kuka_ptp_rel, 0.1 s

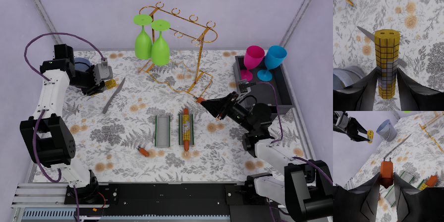R joints 10 66 19 53 -39 44, 289 -126 216, 65 75 7, 61 -46 -65, 20. L joints 9 96 87 -60 40 82, 384 285 180, 38 -57 -73, -92 -26 -28, 30. Camera -173 11 945, 50 1 -86, 1 -100 -1

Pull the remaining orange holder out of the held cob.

R: PTP_REL {A1 -0.03, A2 0.21, A3 0.02, A4 0.22, A5 -0.21, A6 -0.02}
R: GRIP(0.0)
L: PTP_REL {A1 1.07, A2 -0.80, A3 -1.85, A4 4.92, A5 0.14, A6 -4.45}
L: GRIP(15.4)
